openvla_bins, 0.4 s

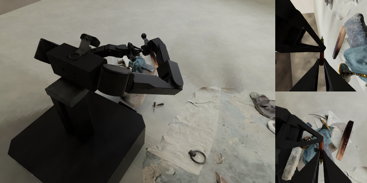R 46 -273 1328, -37 17 91, 83 -39 41, 8. L 17 -296 1345, 89 -14 43, -23 67 71, 12. Camera 1190, 1 -71 -70

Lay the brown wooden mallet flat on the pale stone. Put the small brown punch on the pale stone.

129 128 128 128 129 128 0 128 128 128 128 128 128 115
